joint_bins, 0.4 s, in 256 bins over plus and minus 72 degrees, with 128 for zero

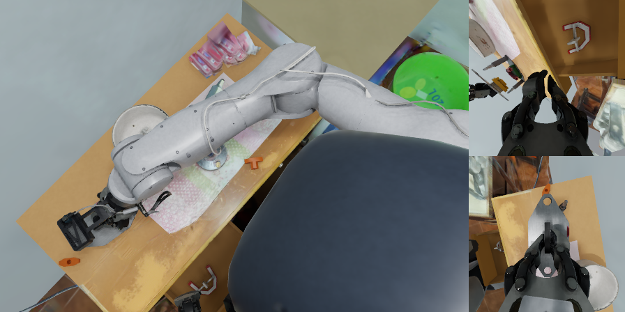R joints -12 -84 4 -75 -21 -4 49, 444 179 249, 19 61 -77, 96 -29 0, 11. L joints 0 -12 66 -141 122 -3 -45, 194 217 158, 52 -28 -81, -64 50 -58, 0. Camera 198 25 1087, 12 -16 -98, -80 -59 0

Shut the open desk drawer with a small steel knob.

128 128 128 128 128 128 128 0 161 125 128 138 147 170 116 0
